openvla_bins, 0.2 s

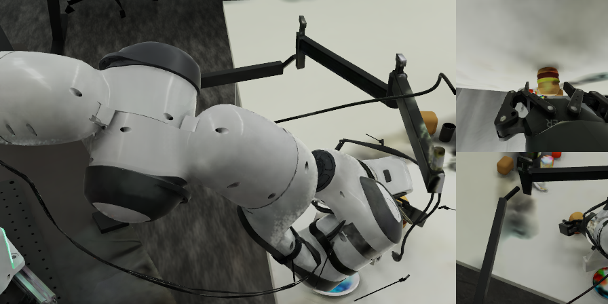R 323 104 1254, 57 22 79, -70 -38 61, 88. Camera 1614, 0 -84 -55

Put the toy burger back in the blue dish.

128 128 128 128 128 128 243
